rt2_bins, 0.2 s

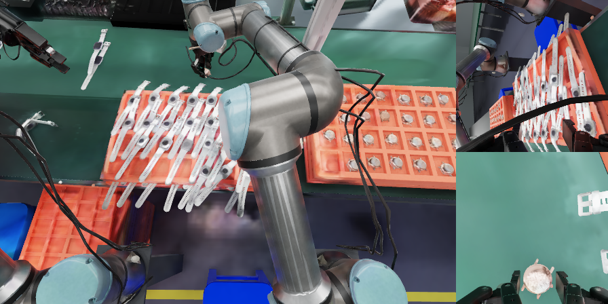R 733 97 17, 0 0 -100, -91 43 0, 47. L 535 456 258, -37 -78 -50, 22 45 -87, 53. Camera 72 -6 755, 39 1 -92, 2 -100 0

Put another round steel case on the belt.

0 128 127 133 128 128 128 118 128 128 128 128 128 128 103
